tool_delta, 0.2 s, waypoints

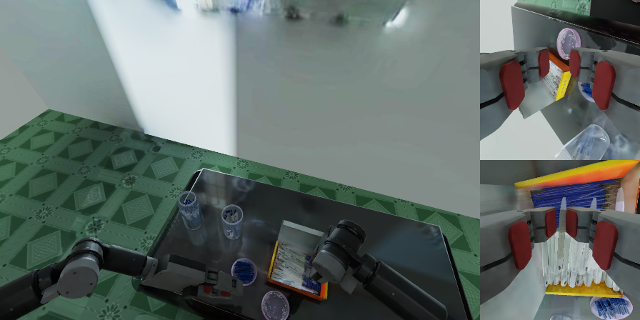R 273 892 273, 6 99 12, -48 13 -87, 21. L -9 769 170, 77 64 -4, -64 77 3, 35. Base. Camera 927, 0 74 67, 100 -1 0

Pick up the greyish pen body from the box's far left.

R501502501501500500499 L501500499500500500498 B500500500
